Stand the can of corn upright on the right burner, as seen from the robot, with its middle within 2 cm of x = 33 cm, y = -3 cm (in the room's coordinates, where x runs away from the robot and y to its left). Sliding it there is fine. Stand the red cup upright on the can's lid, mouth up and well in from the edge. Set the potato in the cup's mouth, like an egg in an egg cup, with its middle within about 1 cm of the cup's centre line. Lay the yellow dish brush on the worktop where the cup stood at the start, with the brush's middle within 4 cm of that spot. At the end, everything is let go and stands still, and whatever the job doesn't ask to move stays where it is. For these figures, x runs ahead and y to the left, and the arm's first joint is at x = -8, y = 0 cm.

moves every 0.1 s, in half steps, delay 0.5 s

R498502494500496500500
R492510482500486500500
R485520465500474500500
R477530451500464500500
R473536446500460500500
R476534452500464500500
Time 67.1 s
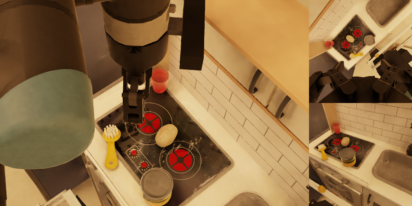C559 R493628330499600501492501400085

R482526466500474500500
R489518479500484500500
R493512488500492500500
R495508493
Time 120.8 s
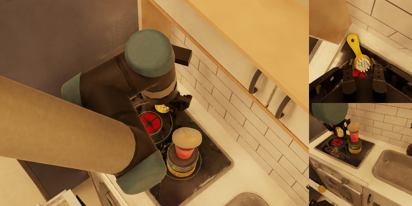C559 R503698368509597524594500465037

R486458482502500499529
R485458480502500499529
R483460479502500499529
R482462477500500500529
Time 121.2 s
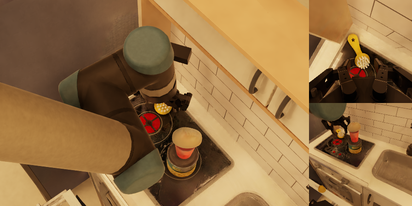C559 R502695367509597524594500465056

R479464476500500500522
R477464477500500500508
R477466475
R475466476
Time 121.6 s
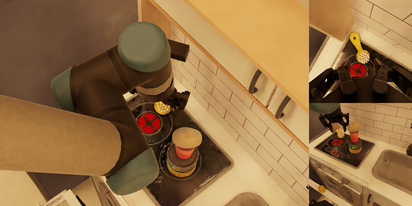C559 R501690365509597524594500465059

R474468474
R474470474
R479478481
R486484486
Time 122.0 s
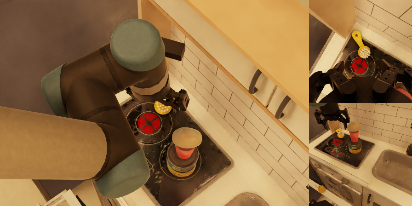C559 R498686362509597524594500465085

R492490492
R496494495
R498496496
hold
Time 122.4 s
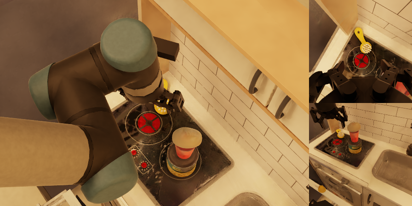C559 R495682359509597524594500465085

hold
hold
hold
hold
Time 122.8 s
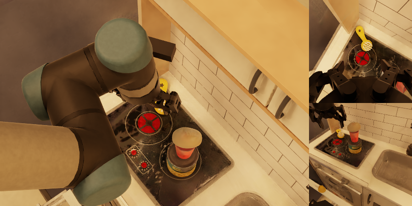C559 R494681358509597524594500465085

hold
hold
hold
hold
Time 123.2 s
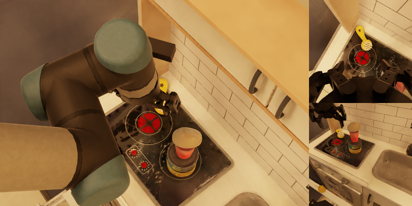C559 R494681357509597524594500465085

hold
hold
hold
hold
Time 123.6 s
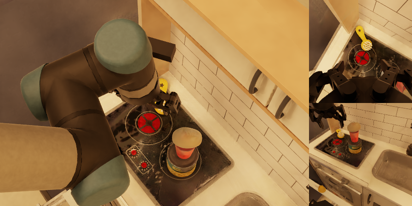C559 R494681357509597524594500465085

hold
hold
hold
hold
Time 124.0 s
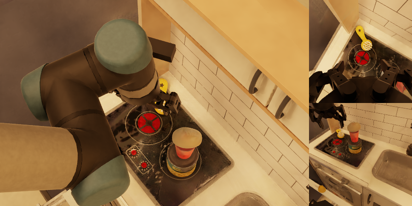C559 R494681357509597524594500465085

done
